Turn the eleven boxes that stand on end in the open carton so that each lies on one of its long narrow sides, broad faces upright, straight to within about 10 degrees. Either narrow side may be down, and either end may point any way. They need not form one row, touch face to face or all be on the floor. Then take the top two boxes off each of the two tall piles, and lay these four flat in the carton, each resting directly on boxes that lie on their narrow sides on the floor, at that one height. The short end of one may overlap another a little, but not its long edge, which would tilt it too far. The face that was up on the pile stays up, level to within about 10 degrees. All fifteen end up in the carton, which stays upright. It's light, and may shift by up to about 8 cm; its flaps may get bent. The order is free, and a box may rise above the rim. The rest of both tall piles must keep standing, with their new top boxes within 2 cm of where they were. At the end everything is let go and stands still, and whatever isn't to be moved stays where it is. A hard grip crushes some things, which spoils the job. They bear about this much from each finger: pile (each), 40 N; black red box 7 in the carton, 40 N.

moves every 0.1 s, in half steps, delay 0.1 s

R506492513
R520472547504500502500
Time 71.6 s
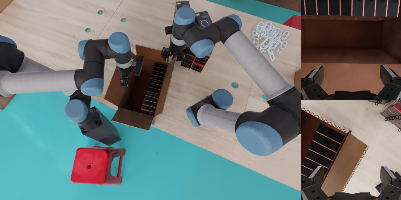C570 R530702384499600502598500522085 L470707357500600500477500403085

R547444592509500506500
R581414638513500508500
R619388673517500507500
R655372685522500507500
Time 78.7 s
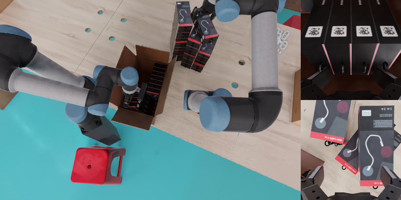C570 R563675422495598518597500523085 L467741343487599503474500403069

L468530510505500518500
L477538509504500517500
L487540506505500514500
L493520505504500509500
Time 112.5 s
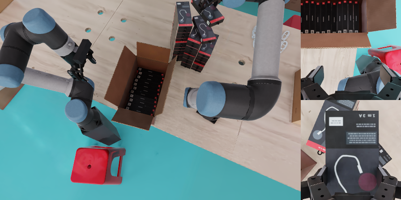C570 R567667432491598520589499546067 L432674348525597494474500404085

R410524472497418495490
R404524467497412495490
R398526461498404497490
R393528455496398498490
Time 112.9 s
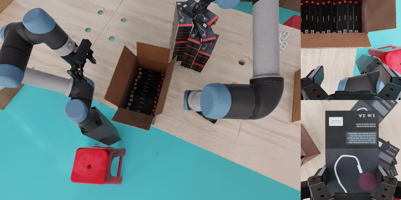C570 R557670429487598515569498572066 L432674348525597494474500404085

R389528448496394498490
R386530440497388499490
R383530433497384499490
R383530425498380501490
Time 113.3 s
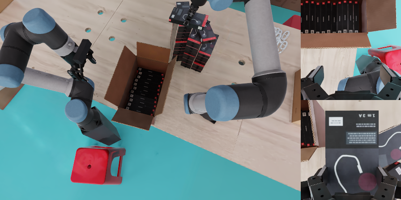C570 R544673423483598507532498595066 L432674348525597494474500404085

R383530418499378503490
R383530411499374506490
R384528403499372506490
R387530396498370508490
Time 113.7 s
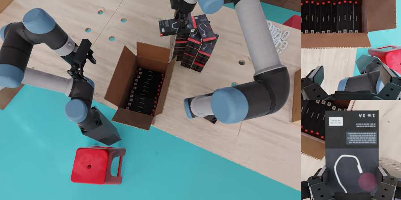C570 R529677414481598498482499598066 L432674348525597494474500404085

R391528391500370510490
R394528386498370511490
R400528380497370514490
R404528375496370515490
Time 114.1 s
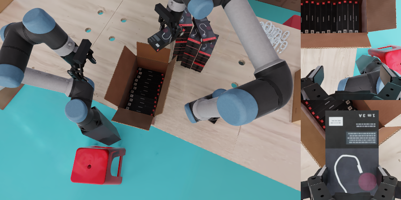C570 R516681401482597487434498575066 L432674348525597494474500404085

R410528370495370518490
R418526367495372518490
R424526365495374521490
R431524365493376522490
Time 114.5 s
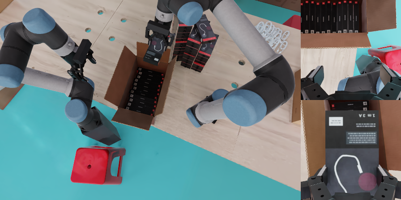C570 R505684386486596476405493530066 L432674348525597494474500404085

R438524365493380522490
R446522365492382523490
R452522368490386521490
R461520369489392522490
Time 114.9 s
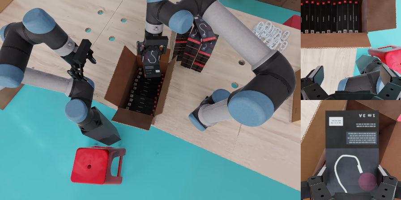C570 R497687370492594468403485481067 L432674348525597494474500404085

R466520373489396522490
R471518377489402522490
R477518382488408521490
R481516389488414521490
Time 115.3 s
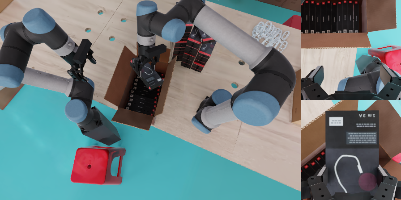C570 R493690354499592461422475442067 L432674348525597494474500404085

R486514398486420519490
R488512406488428518490
R492512415487434516490
R495510426489442515490
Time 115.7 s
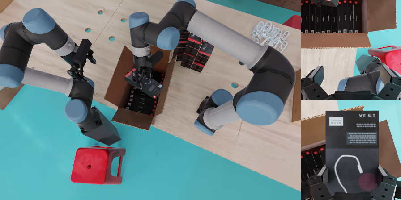C570 R491691342505590457448466421067 L432674348525597494474500404085

R496508435489450512490
R499506445492458510490
R499504457493468507490
R498504470495478506490
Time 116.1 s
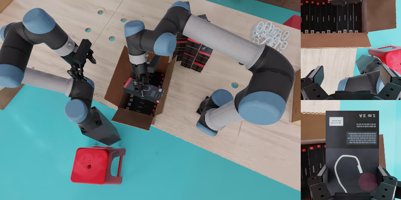C570 R491693333510589455468460414066 L432674348525597494474500404085

R499502481498486504490
R500500490497492502490
R499500496
hold
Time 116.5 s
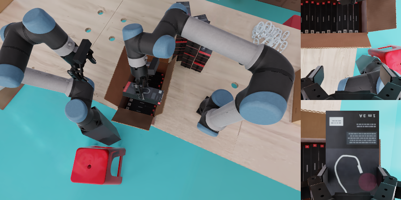C570 R491693331512588455475458412066 L432674348525597494474500404085

hold
hold
hold
hold
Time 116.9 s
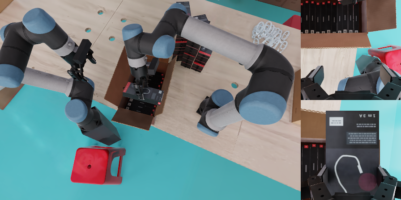C570 R491693330512588454476458413066 L432674348525597494474500404085

hold
R495512503
R482548510
R467600516
R453660520
R449712521502502499490
